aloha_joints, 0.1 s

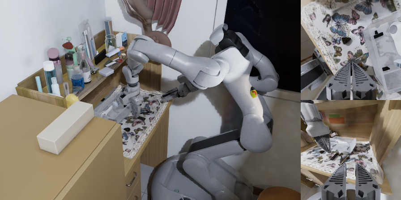R joints -113 3 4 -156 -9 -32 22, 346 -182 91, 82 21 -53, 25 -97 -1, 38. L joints -63 10 140 -96 122 -22 38, 457 23 53, -3 -8 -100, 89 -45 1, 2. Camera -124 1236 1090, 31 -77 -56, -93 -37 0
[-1.101, 0.178, 2.441, -1.668, 2.134, -0.385, 0.659, 0.01, -1.977, 0.049, 0.068, -2.716, -0.156, -0.563, 0.384, 0.31]

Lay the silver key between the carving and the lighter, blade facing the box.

[-1.111, 0.216, 2.493, -1.686, 2.271, -0.230, 0.694, 0.00, -1.977, 0.049, 0.068, -2.716, -0.156, -0.563, 0.384, 0.32]
